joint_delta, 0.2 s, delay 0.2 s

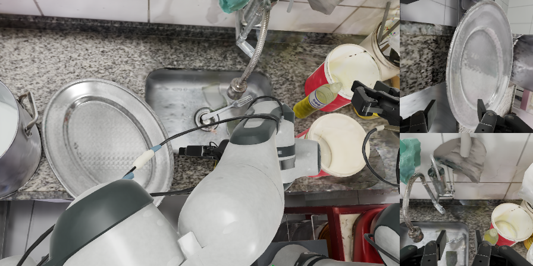R joints 5 -66 -2 -163 -7 143 7, 396 -289 594, 72 1 -69, 1 -100 0, 45. L joints -58 25 0 -118 33 102 104, 341 14 239, 16 72 -67, -4 68 73, 60. Camera 181 123 1084, 24 -16 -96, -4 -99 16

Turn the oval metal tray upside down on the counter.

R500500500500500500500499 L509526514468514560486480
